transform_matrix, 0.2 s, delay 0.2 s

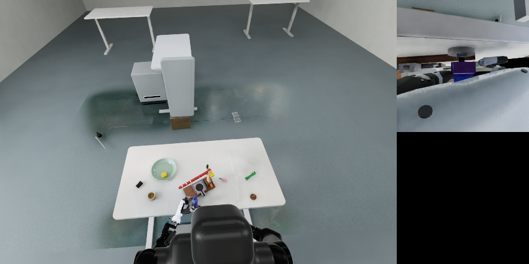R 312 54 36, 78 43 -45, -45 89 7, 23, tips -26 117 185, -32 166 206, -38 125 157, -59 130 148, -79 136 140. L 333 67 85, 24 -94 22, 97 23 -7, 26, tips 10 116 196, 12 177 203, 23 127 151, 45 133 146, 66 138 140. Camera -45 34 1238, 65 -2 -76, -5 -100 -2
right matrix: -0.433 -0.446 0.783 0.312 -0.148 0.892 0.426 0.054 -0.889 0.069 -0.453 0.036; gripper: 0.023; thumb: -0.026 0.117 0.185; index: -0.032 0.166 0.206; middle: -0.038 0.125 0.157; ring: -0.059 0.130 0.148; little: -0.079 0.136 0.140
left matrix: -0.012 0.970 0.243 0.333 -0.229 0.234 -0.945 0.067 -0.973 -0.067 0.219 0.085; gripper: 0.026; thumb: 0.010 0.116 0.196; index: 0.012 0.177 0.203; middle: 0.023 0.127 0.151; ring: 0.045 0.133 0.146; little: 0.066 0.138 0.140

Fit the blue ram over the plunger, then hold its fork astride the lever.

right matrix: -0.438 -0.448 0.780 0.312 -0.150 0.891 0.428 0.053 -0.886 0.071 -0.457 0.034; gripper: 0.047; thumb: -0.027 0.113 0.187; index: -0.031 0.175 0.207
left matrix: -0.006 0.970 0.242 0.334 -0.234 0.234 -0.944 0.066 -0.972 -0.062 0.225 0.086; gripper: 0.000
